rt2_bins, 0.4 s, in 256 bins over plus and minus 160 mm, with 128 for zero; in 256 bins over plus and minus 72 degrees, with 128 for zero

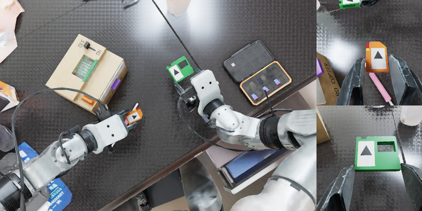R 313 -177 60, 89 20 -42, 22 -98 0, 53. L 262 -13 81, 22 -81 -54, -97 -11 -23, 25. Camera 142 -47 720, 19 -6 -98, -35 -94 -1

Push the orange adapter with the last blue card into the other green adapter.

0 132 173 145 132 109 132 214 164 125 144 129 111 137 255
